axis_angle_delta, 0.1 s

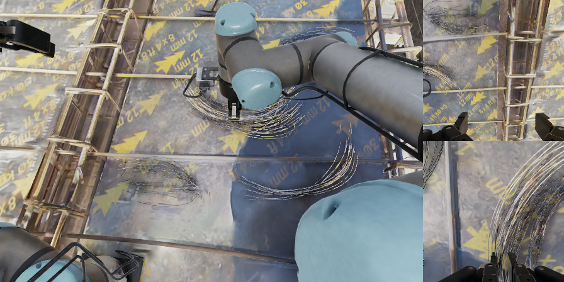R 471 23 84, -7 -3 -100, 100 4 -7, 17. L 370 366 423, 46 2 -89, 1 100 3, 87. Camera 79 1 767, 41 10 -91, 13 -99 -6

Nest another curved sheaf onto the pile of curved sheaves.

right position: -0.1 -2.9 -3.5; rotation: 0.03 0.11 0.99 8.5; gripper: 0.0
